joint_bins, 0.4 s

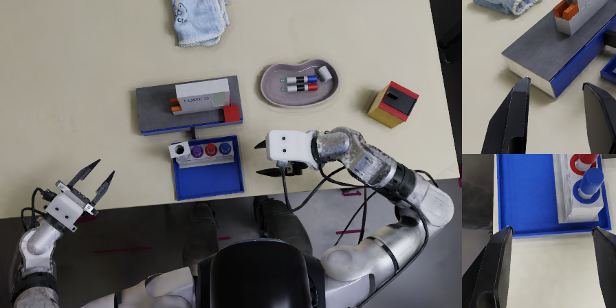R joints -54 -67 33 -31 57 47 48, 217 -37 143, 1 78 -63, 100 -2 -1, 43. L joints 61 91 16 6 -71 -57 -39, 218 268 146, 75 -60 -27, -66 -68 -32, 30. Camera 114 31 921, 15 -1 -99, -7 -100 0

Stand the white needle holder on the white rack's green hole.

168 98 107 123 133 97 135 139 128 128 128 128 128 128 128 96
